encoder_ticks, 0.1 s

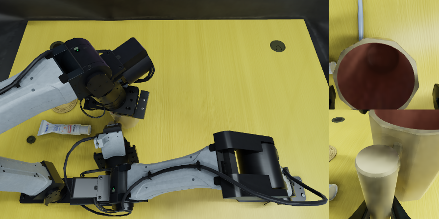R joints 93 121 84 -33 68 68, 136 130 112, 92 17 -36, 19 -98 2, 19. L joints -54 83 79 -77 -10 -42, 186 106 185, 23 -3 -97, -19 -98 -1, 97. Camera -80 0 720, 43 -1 -90, -1 -100 0
3101,3423,2999,1672,2820,2818,19,1438,2987,2950,1173,1939,1571,97

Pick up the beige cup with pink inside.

3101,3422,2989,1677,2823,2823,0,1441,2989,2955,1168,1933,1566,98
